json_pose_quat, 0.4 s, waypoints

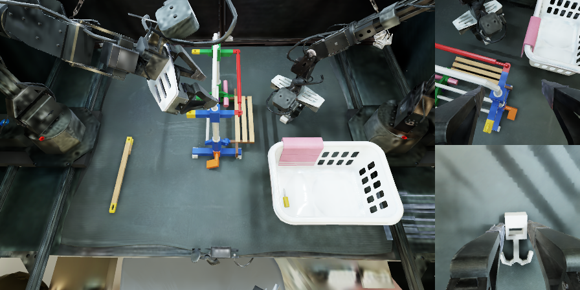R 79 -198 14, -19 16 -97, 63 78 0, 22. L -70 27 308, 25 -73 -63, -94 -34 2, 59. Camera -399 -5 674, 50 2 -87, 1 -100 -2
{"right": {"position": [0.079, -0.198, 0.014], "rotation": [0.116, -0.332, -0.935, -0.042], "gripper": 0.022}, "left": {"position": [-0.070, 0.027, 0.308], "rotation": [0.255, 0.742, -0.515, 0.345], "gripper": 0.059}}

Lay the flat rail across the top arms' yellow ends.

{"right": {"position": [0.077, -0.183, 0.096], "rotation": [0.122, -0.375, -0.914, -0.100], "gripper": 0.000}, "left": {"position": [-0.098, 0.068, 0.251], "rotation": [0.164, 0.645, -0.679, 0.309], "gripper": 0.045}}
